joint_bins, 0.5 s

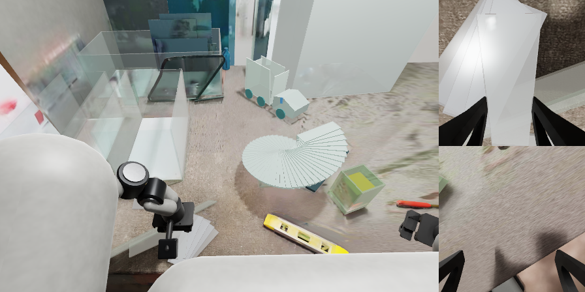R joints 37 16 57 -141 58 89 20, 270 -439 98, 35 -23 -91, -54 -84 0, 89. L joints -18 65 -48 -119 -68 -44 -57, 332 180 39, -2 -4 -100, 0 100 -4, 43. Torso joints 703. Base. Camera 65 58 650, 70 1 -71, -1 -100 -2

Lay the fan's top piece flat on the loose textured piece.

128 128 128 128 128 128 128 253 130 137 134 131 168 182 115 79 128 128 128 128
